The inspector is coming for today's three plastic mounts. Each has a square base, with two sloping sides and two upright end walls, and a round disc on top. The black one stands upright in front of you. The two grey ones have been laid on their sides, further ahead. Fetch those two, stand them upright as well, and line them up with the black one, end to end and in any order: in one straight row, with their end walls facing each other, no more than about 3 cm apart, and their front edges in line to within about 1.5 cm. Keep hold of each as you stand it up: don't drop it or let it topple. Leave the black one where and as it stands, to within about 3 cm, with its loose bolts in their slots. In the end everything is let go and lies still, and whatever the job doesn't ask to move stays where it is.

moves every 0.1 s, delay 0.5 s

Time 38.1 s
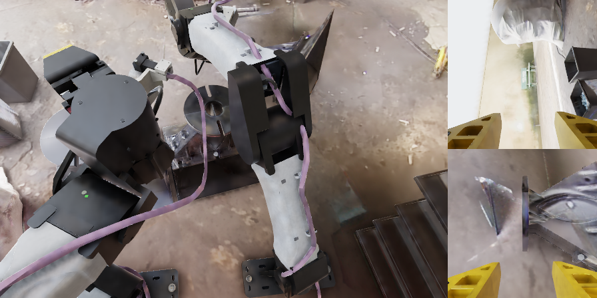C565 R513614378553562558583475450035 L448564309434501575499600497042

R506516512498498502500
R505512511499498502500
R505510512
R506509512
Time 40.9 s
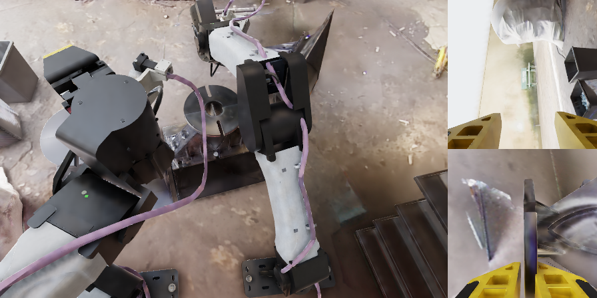C565 R522626388552563557584476451008 L448564309434501575499600497042

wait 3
R499479500502500504493
R499457500504500508493
R500437499507501511493
R501417499511501515493
R499422499512501514493
R501411493517502515493
R500423494516502511493
R502413486519504511493
R504423489517504506493
R513415481521507507493
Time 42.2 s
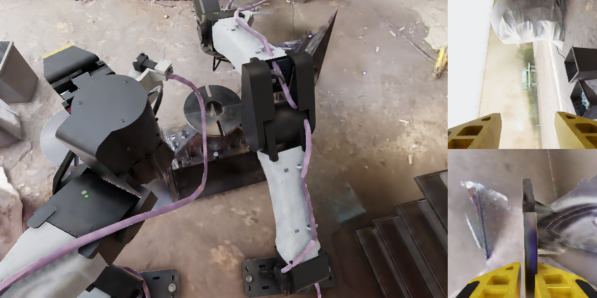C565 R524620387548568555584482449008 L448564309434501575499600497042

R514424486519506503493
R514430489518506500493
R517419488522508502493
R518425490520507500493
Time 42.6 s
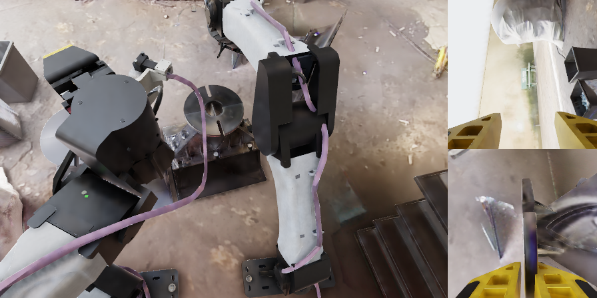C565 R523610385539570559585498447008 L448564309434501575499600497042

R517428491519506498493
R516430497518506496493
R521419489522508499493
R521424489521508499493
